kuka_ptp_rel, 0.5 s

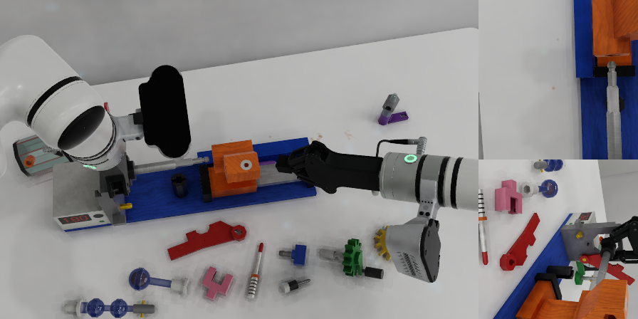R joints 16 113 88 68 90 -56 6, 416 -51 150, 45 79 -43, 21 37 90, 0. L joints -65 -87 -38 -66 114 -64 38, 457 167 113, 26 0 -96, -96 -1 -26, 26. Camera 110 55 785, 45 -7 -89, -15 -99 0

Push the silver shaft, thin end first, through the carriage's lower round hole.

R: PTP_REL {A1 2.12, A2 1.36, A3 -0.33, A4 -2.37, A5 -0.52, A6 1.74, A7 -0.55}
L: GRIP(0.0)
